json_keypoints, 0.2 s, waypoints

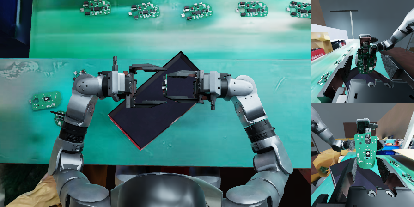R 248 -7 150, 3 99 13, 100 -3 -1, 43. L 245 11 181, 0 -99 12, -100 0 -2, 66. Camera 154 -2 849, 8 4 -100, 0 -100 -4
{"right": {"points": [243.8, -125.9, 134.0, 216.0, -6.1, 150.4, 279.1, -8.0, 149.6]}, "left": {"points": [245.3, 129.8, 167.4, 202.2, 10.5, 180.4, 288.4, 10.7, 182.5]}}

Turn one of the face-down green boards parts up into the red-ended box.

{"right": {"points": [243.3, -126.6, 135.1, 221.3, -6.6, 150.0, 274.6, -8.5, 149.0]}, "left": {"points": [245.1, 126.0, 168.3, 218.2, 6.7, 181.1, 271.5, 6.8, 182.7]}}
